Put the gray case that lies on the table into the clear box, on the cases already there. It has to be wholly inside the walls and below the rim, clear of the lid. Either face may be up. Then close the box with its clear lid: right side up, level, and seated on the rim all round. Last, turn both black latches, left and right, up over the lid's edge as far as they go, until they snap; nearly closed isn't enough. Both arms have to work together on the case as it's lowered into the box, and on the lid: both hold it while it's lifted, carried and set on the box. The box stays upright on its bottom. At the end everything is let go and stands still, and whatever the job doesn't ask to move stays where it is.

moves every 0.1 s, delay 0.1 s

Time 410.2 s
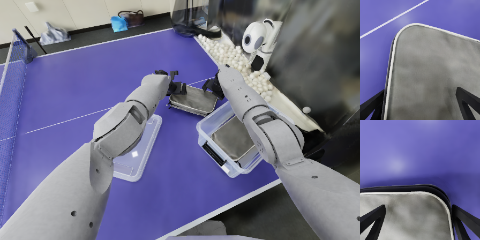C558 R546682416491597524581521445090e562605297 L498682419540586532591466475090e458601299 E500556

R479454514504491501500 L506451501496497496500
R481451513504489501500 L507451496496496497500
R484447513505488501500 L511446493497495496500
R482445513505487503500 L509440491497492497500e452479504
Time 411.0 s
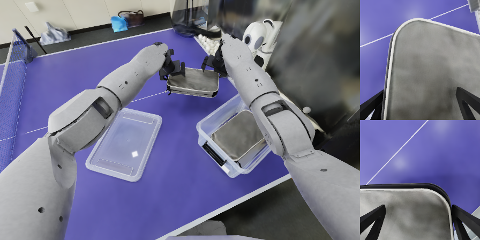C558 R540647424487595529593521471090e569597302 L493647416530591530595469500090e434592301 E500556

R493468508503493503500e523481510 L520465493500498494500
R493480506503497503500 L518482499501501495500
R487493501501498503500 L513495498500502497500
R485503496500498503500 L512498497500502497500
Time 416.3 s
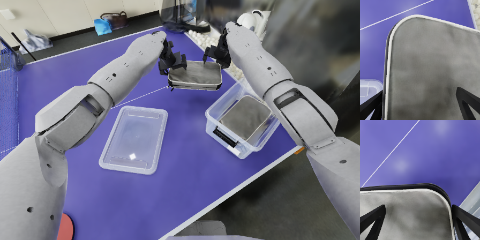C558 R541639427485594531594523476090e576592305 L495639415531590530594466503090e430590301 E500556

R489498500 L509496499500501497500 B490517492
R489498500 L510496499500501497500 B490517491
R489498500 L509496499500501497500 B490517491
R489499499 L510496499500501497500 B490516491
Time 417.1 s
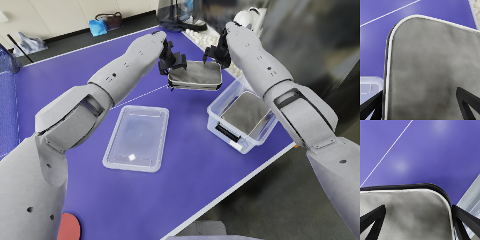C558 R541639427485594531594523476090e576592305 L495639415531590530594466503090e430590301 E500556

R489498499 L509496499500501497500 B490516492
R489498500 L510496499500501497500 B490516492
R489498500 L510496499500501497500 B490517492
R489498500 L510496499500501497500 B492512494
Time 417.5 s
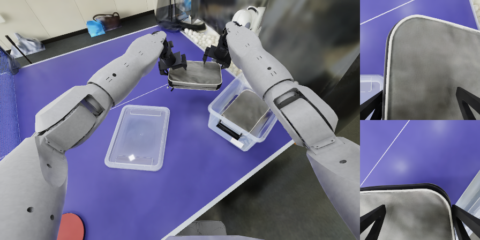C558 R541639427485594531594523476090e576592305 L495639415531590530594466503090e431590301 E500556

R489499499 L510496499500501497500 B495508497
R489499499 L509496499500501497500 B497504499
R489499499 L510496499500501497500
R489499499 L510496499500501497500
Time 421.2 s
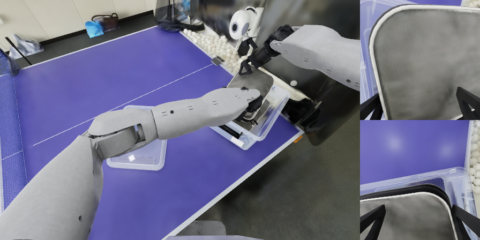C558 R579632409475592532578499563090e632562293 L567646365520581555553444563091e454602298 E500556

R503509487497498500500e505506494 L499487514503496500500
R503509488497499501500e505507494 L496486515503497500500
R502511488496499501500 L494487516503497500500
R502512488496499500500 L493488516503497500500
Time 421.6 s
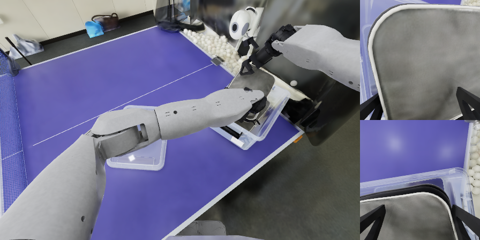C558 R580631409475591532577499564090e633562292 L569646365520581556552443564091e456602299 E500556

R502512488496499500500 L493488516503498500500
R502511488496500500500 L493487516503498500500
R502511488496500500500 L493487516503498500500
R502511488496500500500 L493487516503497500500
R502511489496500500500 L493487516503498500500
R501512489496499500500 L493488516503498500500
R501511489496500500500 L493487516503498500500
R501511489496500500500 L493487516503498500500
R502511489496500500500 L493488516503498500500
R501511489496499500500 L493487516503497500500
R500500500500500500500 L500500500500500500500 B500500500
hold
R501502499 L498499503
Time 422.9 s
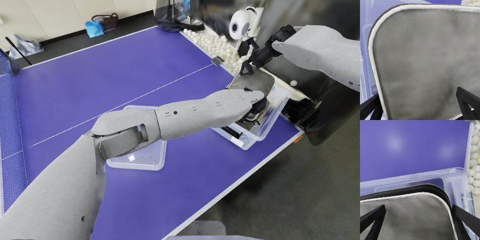C558 R579631409474591532577499564090e633562292 L570647363521581555552443564091e456602298 E500556

R504502499 L495497507
R507502499 L493496509
R508502499 L494496508
R508503499 L494496507
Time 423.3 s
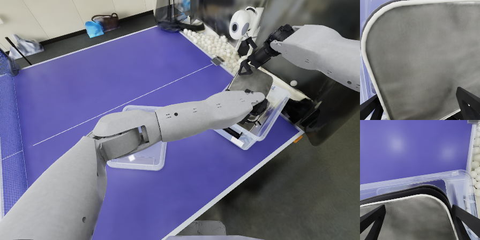C558 R578631409473591532576500565090e633562292 L570647363521581555552443564091e456603298 E500556

R508503499 L496496506
R507502499 L498496505
R506501499 L499495505
R503501499 L499495503
L499495503
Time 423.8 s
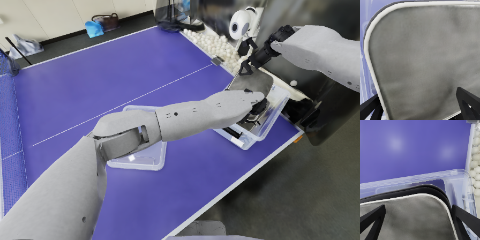C558 R579631409474591532577499564090e633563292 L569647364520581555552443564091e456603298 E500556

L500496502
L500497501
L501497501
R499500497 L502497503
R498502495 L502496505
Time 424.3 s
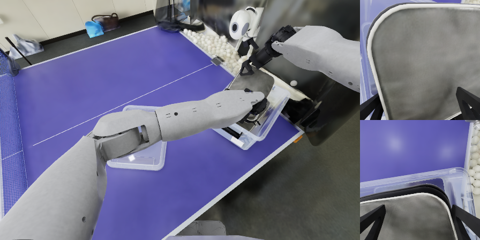C558 R580631409475591533577498564090e633563292 L569647364520581555552443564091e456603298 E500556

R500505496498501501500 L502499506499501500500
R501508497496501502500 L504500505499502500500
R502513499495502503500 L506503505497502501500
R501517499494502503500 L507506504496503501500
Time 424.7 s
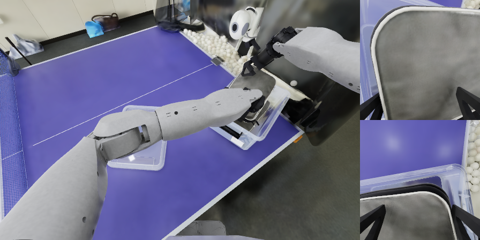C558 R584635410476592532579499561090e633564292 L569649366520582553554446564091e458604297 E500556

R499516499494502504500e488507505 L508505503496503501500e511498495
R499514500494502504500e486505505 L508504503496503501500
R495511498495501504500 L506502501498502501500
R494509496495501503500 L506502499498502501500
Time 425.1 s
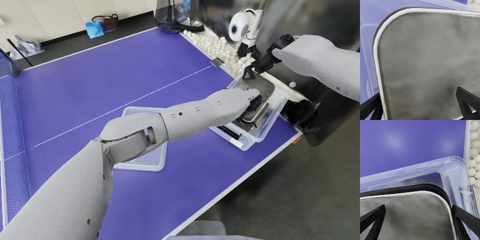C558 R588645411476593528582503557090e629570293 L570657368520586548558450565091e461607296 E500556

R493506499496500504500 L506501501498502500500
R493507500496501504500 L508501501497502500500
R491505498497500503500 L507500499
R489502497498499503500e493500502 L507499498499501500500e507494498
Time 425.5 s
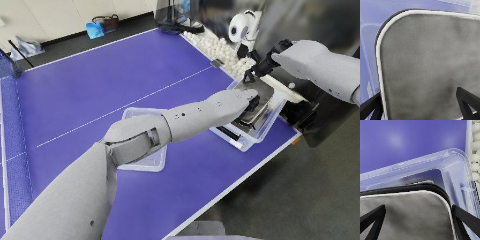C558 R590651411476594526583506555090e626573295 L571661369520587545560453565091e464608295 E500556

R490502498497499504500e494503502 L507499499499502500500e506497499
R492505498497500504500 L508500499
R491505498497500504500 L507501499498502500500
R490504499497500504500 L508501499
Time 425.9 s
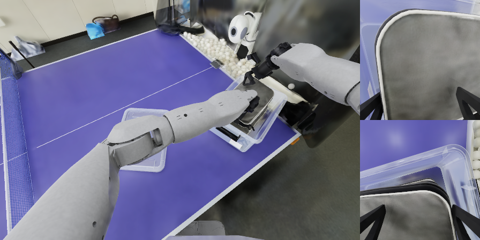C558 R592653412476594525584507554090e624574295 L571662370520588544562454564091e465608295 E500556

R488502499498500504500 L507499498
R486499498498499503500 L507498496
R485498497498498503500 L505498497
R485497497499498503500 L505497497
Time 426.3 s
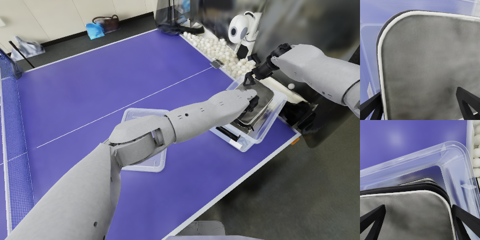C558 R593654412476594524585508553090e624575295 L571663370520588543562455564091e466608295 E500556

R485497497499498503500 L506497497
R486496498499498504500 L506497497
R486496498499499504500 L506497497
R486497497498499504500 L506496497
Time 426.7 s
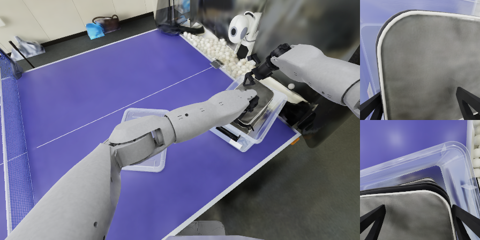C558 R593654412476594524584508553090e623575296 L571663370520588543562455564091e466608295 E500556

R486497497498499503500 L506497497
R486497497499499503500 L506497497
R486497497499498503500 L506497497
R486496498499498504500 L506497496
R486497497498498504500 L506496496
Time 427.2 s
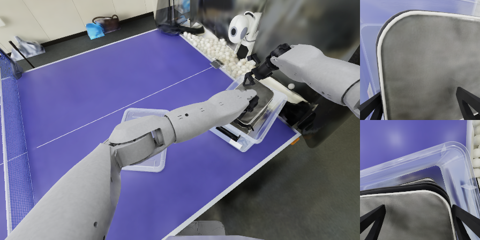C558 R592654412476594525584508553090e623575295 L571663370520588543562455564091e466608295 E500556

R487497497498499504500 L506496497
R486496497498499503500 L506496497
R485496498499498503500 L505497497
R485496498499498503500 L506497497
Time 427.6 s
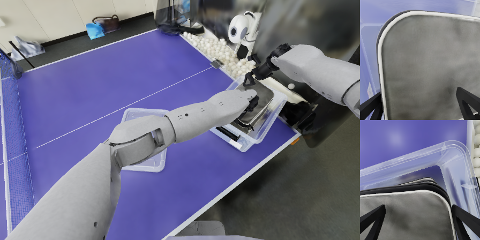C558 R593655412476594524585508553090e623575296 L571663370520588543562455564091e467608294 E500556

R485496498499498503500 L506497497
R484505501498496503500 L508506500499498498500
R483515505497494502500 L511514502499496498500
R481520507497493502500 L514519501499495498500e526519480
R477520508498493502500 L514520500498495497500e529522476
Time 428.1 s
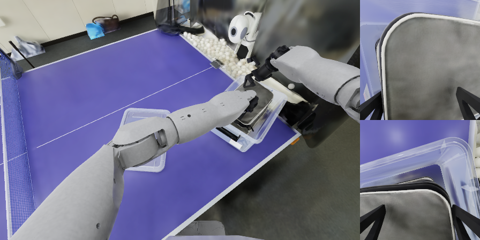C558 R593660414475595521582509556090e617577298 L572667372518589543559456568091e470610292 E500556

R479516504498495502500e468516509 L514519497498497497500
R480515499497496503500e475517504 L513517493
R484515496498498504500 L510511494e513510486
R488513496498499503500 L509509496e513512485
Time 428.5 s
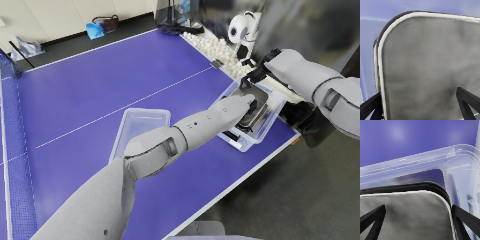C558 R591666416475595520580508560090e606582302 L573675373517590541556457570091e477616287 E500556

R491506503499499503500 L509505494
R493500508498498503500 L509501491
R493493515499498502500 L507497492
R493489519 L505499491
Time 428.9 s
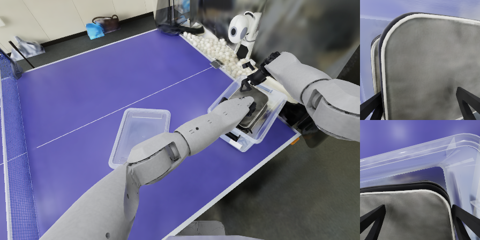C558 R593669416474595517580511559090e599584304 L574675373518588543556455569091e478618285 E500556

R489481518 L502496491
R492477513 L500490492
R493469505 L493481495
R498462498503501501500e563480485 L493473497
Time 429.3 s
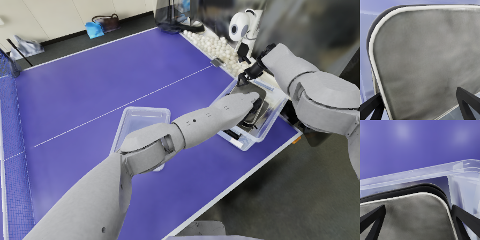C558 R586660419473595514578513561090e594580306 L575665371519588544556453569090e471611291 E500556

R494452492503501501500e563479481 L486465500502500498500
R486447487e556478481 L478462498504500496500
R482451485e544481485 L472466500507501494500
R477452488e531482490 L466471507510500493500
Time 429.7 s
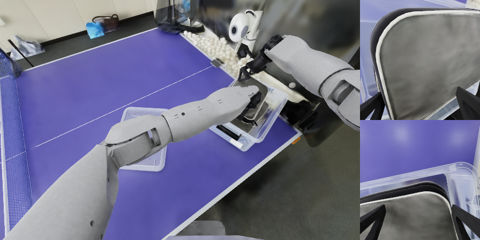C558 R584647416476595518580509560090e612576302 L570651370526584548555446564090e461609294 E500556

R482469492500499503500 L476485508508499496500e475513487
R486487496499499503500 L489497504503499498500e493512489
R488498496498499503500 L505504496
R485498495498498504500 L512502489
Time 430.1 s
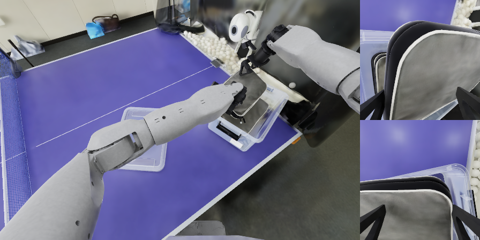C558 R583640415477595520580507559090e618572299 L560649375526579555551440562090e452611292 E500556

R485495498499498504500 L510498492
R485494498499498504500 L509498493
R485494498499498504500 L508498494
R485494498499498504500 L508499494
R485493498499498504500 L508499494
R485493498499498504500 L508498494
R485494498499498504500 L508498494
R486494498499498504500 L508499494
R485494498499498504500 L508499494
R485493498499498505500 L508498494
R485493498499498504500 L508498494
R488499498499498504500 L512505494498501500500
R491505498499498504500 L517510493497501501500
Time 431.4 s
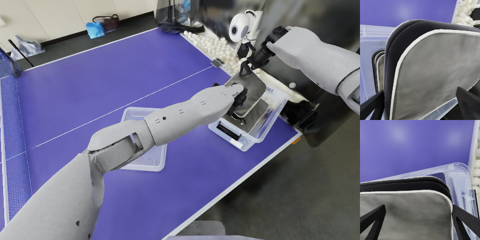C558 R583641415477595519580508559090e618573299 L561649375526579555552440562090e453611292 E500556

R493511498499499504500 L521514491496501501500e525507494
R494514497498499504500 L522515491495501501500e525505495
R493514498499498504500 L522517491495501501500
R491513498499498504500 L522516491495501501500
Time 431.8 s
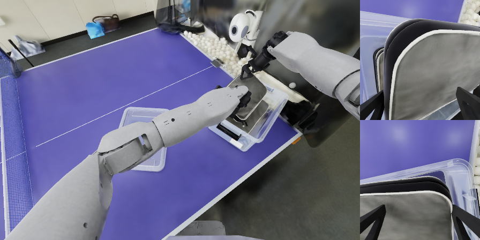C558 R587647415476595519580508559090e617575299 L565656374522583551553446565090e460613291 E500556

R491513499499499503500e493500503 L519514493496501501500
R492513499499499503500e492499504 L518513493496501500500
R491510499499498503500 L518512494497501500500
R489509500500498504500 L517511495497500500500
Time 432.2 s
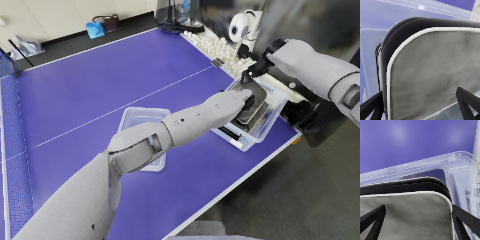C558 R589654414476595519580508559090e615577300 L569663373519586547555451568090e466613290 E500556

R489512499499498504500 L516512493
R490514498498499504500 L516514492498501499500e519509488
R489514498499499503500 L516514492e520512485
R488514498499498503500 L516515491498501499500
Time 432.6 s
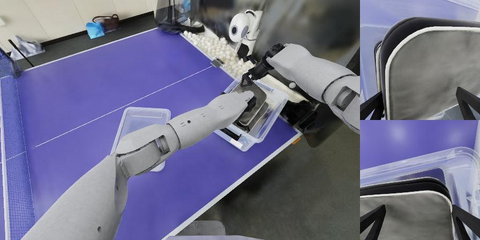C558 R591659415476595520580508559090e612579300 L571668374518587545555453569090e472614288 E500556

R489516497498498503500 L516515491497501499500
R492516497499499503500 L515513494
R493506503499499503500 L512506493e513507489
R494499506498499503500 L509502491e508508489
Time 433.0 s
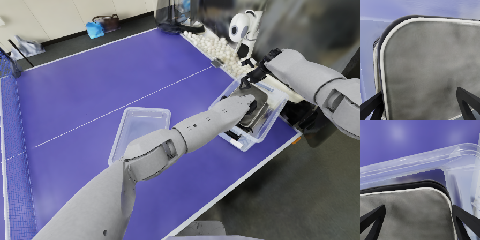C558 R592665415475595520580509560090e608582301 L573673373518588544555455570090e476617286 E500556

R492493509499499503500 L508502489
R488490510501498502500 L508501488
R491488511 L506501490
R497488511 L505502490
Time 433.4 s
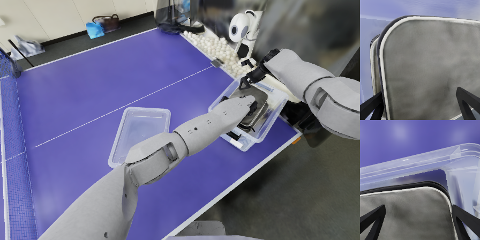C558 R590666417473595517579511560090e599583304 L574673373519587545555453569090e477618284 E500556

R499488512 L503504489
R499488513 L502505488496501501500
R499487514e475504509 L501506488496501501500
R499488514e485502507 L500505489496500501500e489500513
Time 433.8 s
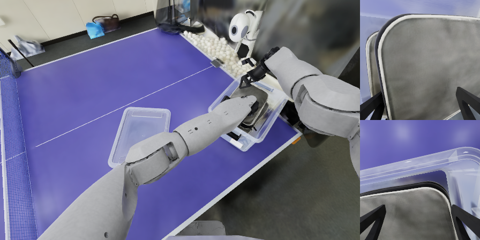C558 R590665418472595515579514560090e590583306 L576671372520587545555452568090e477618285 E500556

R503493511 L496507494
R511496508502502499500 L494513492496499501500
R510498506 L495519488495500502500
R508496506 L498515488496500501500
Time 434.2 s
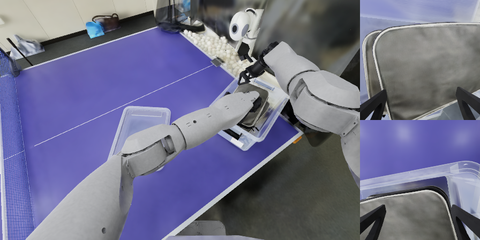C558 R588660419471595515578514561090e586581308 L575668372520587545555452569090e474614289 E500556

R507495507503500499500 L501506492
R507495507503500499500 L501501497
R505497505 L501500498
R503498503
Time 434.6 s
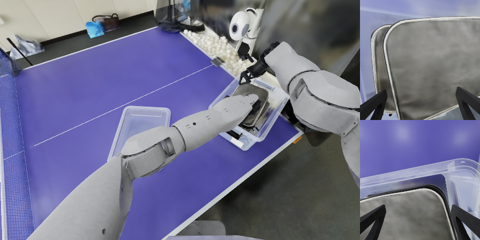C558 R590660420472595516579513560090e586581308 L576669370520588543555454569090e474614288 E500556

R502499503
R502500502
L499502500
L499502500
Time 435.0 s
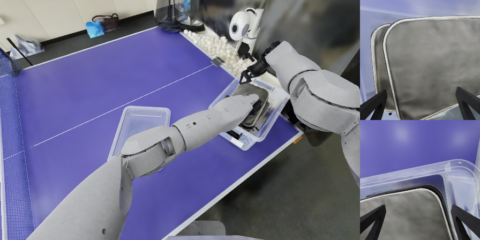C558 R590659420472594517579512561090e586581308 L576669370520588543555454569090e474614288 E500556

L499502501
L500502501
L500502500
hold
L501502500
L500502500
hold
R508508494499501499500 L500494499
R516515489499502497500 L499486498
R518519487499502497500 L495476499501501499500
R518521486 L492470501502502497500
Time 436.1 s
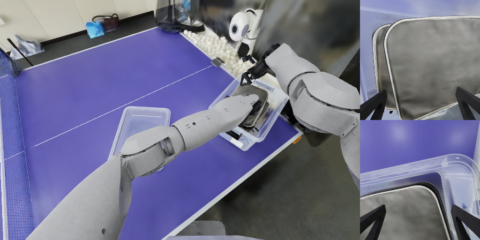C558 R594666418475595517580510560090e587584307 L576668368521588543555454569090e472614289 E500556

R511517486 L485471506503501497500
R504513485 L480478506503501497500
R495507481 L478483503503501497500e480502484
R489501478 L477486499502501497500e481512481
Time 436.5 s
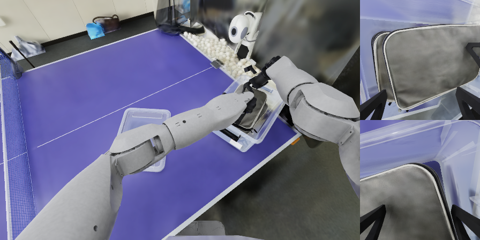C558 R598675414476595518580510559090e588589305 L571663371525585546554448566090e465615289 E500556

R482502474e601504462 L480492496501501496500
R473502471e633507451 L480497493500503498500
R480487471e643502451 L474494497502502497500e474512488
R497471469e633496454 L469493502503501497500e472515485
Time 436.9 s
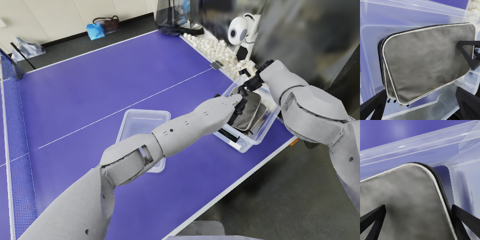C558 R590679413473595517580512559090e589590303 L563660369531583547553444563090e456621283 E500556

R490462477500501495500e604491465 L471500500502501498500
R476457485499501494500e573488478 L476507493500502499500
R471458490499500495500e549487487 L484504495
R463464500499500495500e518488499 L487500498501501498500e489510491
